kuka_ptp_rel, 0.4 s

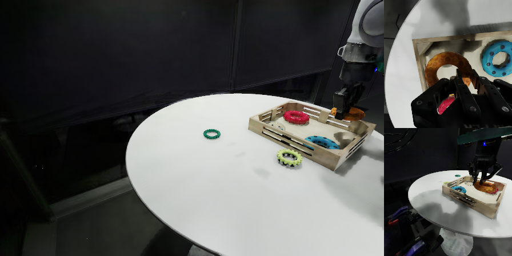R joints -3 9 -13 -127 -1 135 -13, 514 -147 94, -3 -1 -100, 2 100 -1, 25. Camera 292 542 365, 76 -43 -49, -51 -86 -4

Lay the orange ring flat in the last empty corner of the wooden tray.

PTP_REL {A1 -0.19, A2 0.53, A3 -0.02, A4 -0.34, A5 0.13, A6 0.95, A7 -0.54}
GRIP(0.2)
